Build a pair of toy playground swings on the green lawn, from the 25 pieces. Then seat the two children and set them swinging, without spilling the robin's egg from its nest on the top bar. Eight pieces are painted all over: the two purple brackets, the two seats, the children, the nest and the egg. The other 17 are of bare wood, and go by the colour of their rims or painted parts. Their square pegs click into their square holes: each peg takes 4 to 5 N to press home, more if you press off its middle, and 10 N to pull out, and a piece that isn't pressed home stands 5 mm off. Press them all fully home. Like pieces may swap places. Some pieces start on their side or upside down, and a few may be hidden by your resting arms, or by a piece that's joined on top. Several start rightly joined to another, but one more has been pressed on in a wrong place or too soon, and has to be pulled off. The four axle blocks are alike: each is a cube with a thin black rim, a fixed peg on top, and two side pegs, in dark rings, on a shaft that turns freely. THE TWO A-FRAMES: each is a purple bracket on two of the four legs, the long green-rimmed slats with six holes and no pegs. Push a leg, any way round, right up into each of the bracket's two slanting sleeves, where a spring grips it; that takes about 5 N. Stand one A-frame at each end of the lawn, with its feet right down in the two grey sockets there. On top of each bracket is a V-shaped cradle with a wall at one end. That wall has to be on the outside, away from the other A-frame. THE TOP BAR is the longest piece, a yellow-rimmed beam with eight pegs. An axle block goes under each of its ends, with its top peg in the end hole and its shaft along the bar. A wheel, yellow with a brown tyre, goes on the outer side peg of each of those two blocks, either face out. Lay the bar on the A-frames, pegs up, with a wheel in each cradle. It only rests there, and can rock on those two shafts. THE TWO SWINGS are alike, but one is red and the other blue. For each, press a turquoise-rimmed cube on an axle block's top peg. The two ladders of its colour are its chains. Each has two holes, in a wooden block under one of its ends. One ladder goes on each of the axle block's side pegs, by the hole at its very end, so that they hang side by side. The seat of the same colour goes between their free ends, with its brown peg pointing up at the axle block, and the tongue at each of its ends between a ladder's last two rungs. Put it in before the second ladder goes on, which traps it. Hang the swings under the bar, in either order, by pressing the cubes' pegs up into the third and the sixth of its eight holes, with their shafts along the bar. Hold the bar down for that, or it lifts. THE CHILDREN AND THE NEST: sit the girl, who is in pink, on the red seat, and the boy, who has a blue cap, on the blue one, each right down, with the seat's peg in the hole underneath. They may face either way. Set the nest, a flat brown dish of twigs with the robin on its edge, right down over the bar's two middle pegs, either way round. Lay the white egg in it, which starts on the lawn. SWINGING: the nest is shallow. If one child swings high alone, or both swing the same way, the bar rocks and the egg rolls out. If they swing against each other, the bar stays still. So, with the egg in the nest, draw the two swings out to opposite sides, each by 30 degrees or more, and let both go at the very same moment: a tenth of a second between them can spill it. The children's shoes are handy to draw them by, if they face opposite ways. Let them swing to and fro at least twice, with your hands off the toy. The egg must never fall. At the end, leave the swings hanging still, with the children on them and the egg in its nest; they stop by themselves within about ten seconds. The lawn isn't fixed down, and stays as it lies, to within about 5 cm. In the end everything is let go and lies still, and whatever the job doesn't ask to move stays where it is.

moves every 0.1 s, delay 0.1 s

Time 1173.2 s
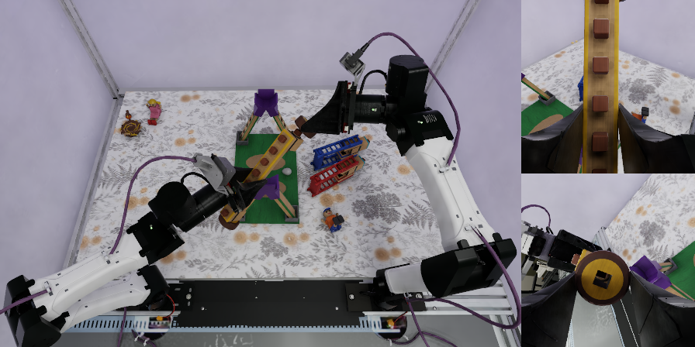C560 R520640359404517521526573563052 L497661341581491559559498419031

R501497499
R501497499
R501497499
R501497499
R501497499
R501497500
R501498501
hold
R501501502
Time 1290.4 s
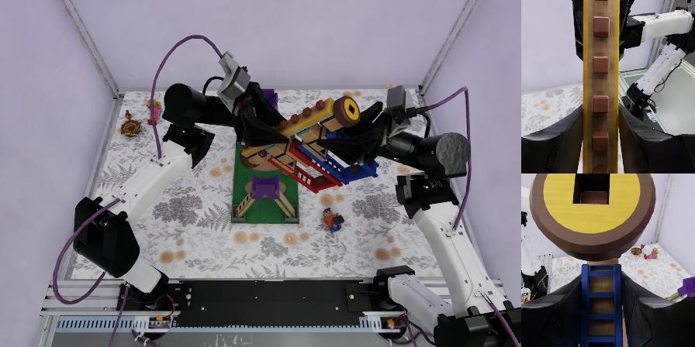C560 R526629346406478525526499597032 L511633348595486473473499404031

R499476497509503507490 L502521500493504507490
R499477497509503506490 L502521499493504507490
R499477497509503506490 L502521500493504507490
R499477497509503506490 L502521500493504507490
R499477497509503506490 L502521500492504507490
R499477497509503506490 L502521500492504507490
R499477497509503506490 L502521500493504507490
R498483499505503506490 L502517497495505506490
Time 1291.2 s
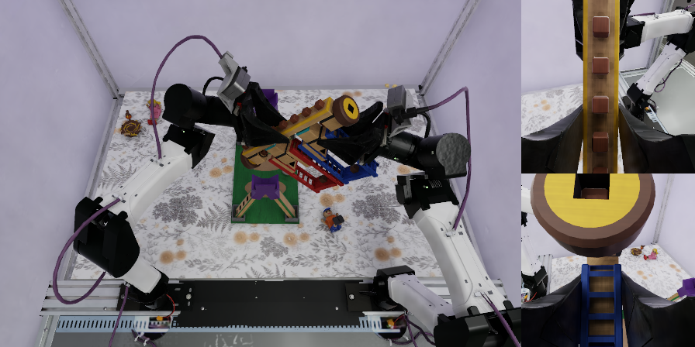C560 R526629346406477525526498597032 L511633348595486473473500404031

R497490503502502505490 L503513494497505505490
R498496506499503504490 L503510493498505504490
R498499509497503504490 L503508491499505503490
R499503511495504503490 L503506490500506503490
R499503512495504503490 L503506490500506503490
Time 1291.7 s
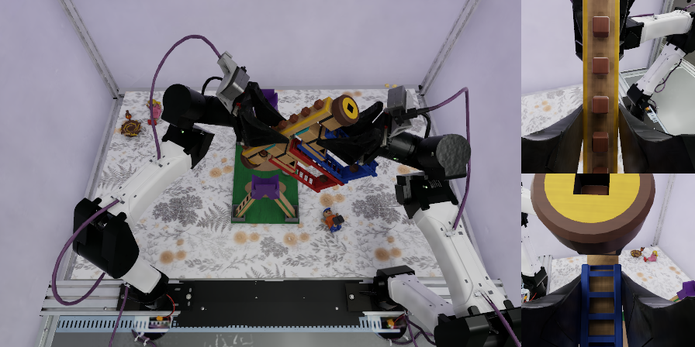C560 R526628345406477524525497597032 L511632348595486473473501404031

R498506513494504503490 L503504489501506502490
R498508514492504503490 L503502488502506502490
R498511516491504502490 L503500487503506501490
R498514517489504502490 L503498485504506501490
R498515518489504502490 L503497485504506500490
R498515518489504502490 L503498485504506500490
R498515518489504502490 L503498485504506501490
R498515518489504502490 L503498485504506501490
R498515518489504502490 L503498485504506501490
R498515518489504502490 L503498485503506501490
R498515518489504502490 L503498485503506501490
R498515518489504502490 L503498485503506501490
R498515518489504502490 L503498485503506501490
R498515518489504502490 L503498485503506501490
R498515518489504502490 L503498485503506501490
R497516517488503502490 L503496484504506500490
R496518518487503501490 L503495483505506500490
R497520519486504501490 L502494484505506499490
R499522520485504501490 L501493485506505499490
R499523521484504501490 L500492485507505499490
R499525522483504500490 L500490485508505498490
R499525522483504500490 L500491485507505498490
R498525521484504501490 L500490485507505498490
R498525521483504501490 L500491485508505498490
R499525521484504500490 L500491485507505499490
R499525522483504500490 L500491485507505499490
R499525521484504501490 L500491485507505499490
R499525521484504501490 L500491485507505499490
R498525521484504500490 L500491485507505499490
R499525521484504500490 L500491485507505499490
R499525521484504500490 L500491485507505499490
R498526522483504500490 L500494483507506500490
R497527522482504500490 L501496481506507500490
R497527522482504500490 L501496481506507500490
R498527521481505501490 L501496482506507500490
R498527521481506501490 L501496482506507500490
R499527522481506499490 L501496482506507500490
R500526523481505498490 L501496482506507500490
R500526524483504499490 L502495482507507500490
R499525524484503500490 L502495482507507500490
R498525523484503502490 L501494482507507500490
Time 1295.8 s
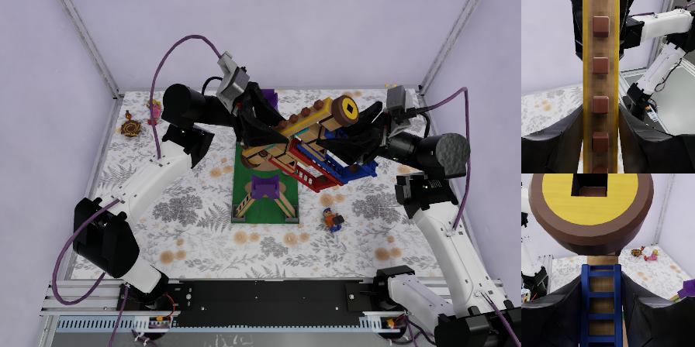C560 R525629346406477524525498597032 L511633348595486473473501404031

R497525521484504503490 L502494481507507499490
R499525520484505502490 L502494480507507499490
R500525521483506500490 L502494480507507499490
R500525521483505500490 L502494480507507499490
R500525521483505500490 L502494480507507499490
